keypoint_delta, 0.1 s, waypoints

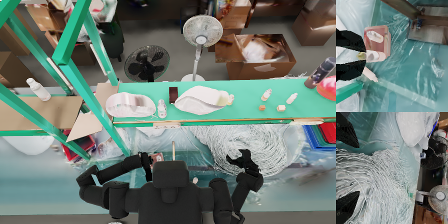R 441 1360 489, -28 59 76, 93 -2 36, 95. L -184 1379 410, -6 97 22, -97 0 -26, 19. Camera 1591, -2 85 53, 100 2 0

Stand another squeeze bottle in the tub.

L538485550530498517494498499
